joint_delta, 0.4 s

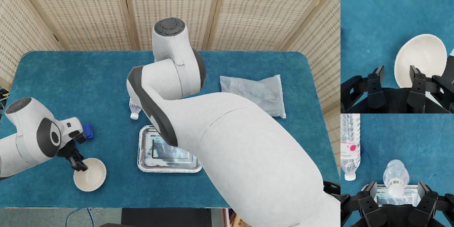R joints 39 25 -12 -103 5 126 -27, 568 48 174, -2 -2 -100, 11 -99 2, 72. L joints 18 6 4 -152 -9 137 33, 310 359 54, -29 -22 -93, -69 -62 36, 46. Camera 226 14 867, 36 4 -93, 11 -99 0

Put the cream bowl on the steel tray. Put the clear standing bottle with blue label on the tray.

R498491505479506526496447 L499498498488483527515454
